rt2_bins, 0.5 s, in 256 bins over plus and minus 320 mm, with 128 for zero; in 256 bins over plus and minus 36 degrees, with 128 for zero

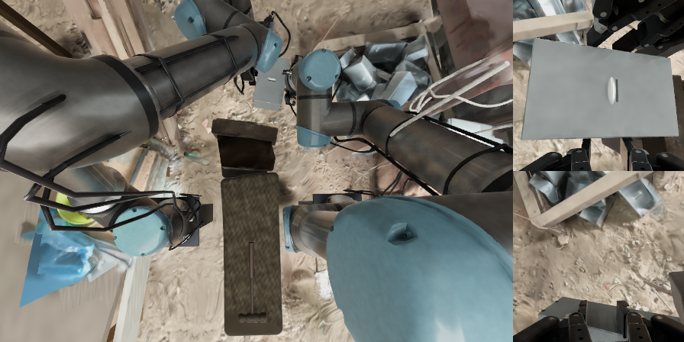R 437 -114 511, 38 5 -92, -91 19 -37, 35. L 463 2 507, -30 -18 -94, -94 19 27, 35. Camera 77 5 1206, 11 -1 -99, -2 -100 1

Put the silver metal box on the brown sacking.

0 87 136 140 128 129 114 152 91 136 140 128 129 113 152
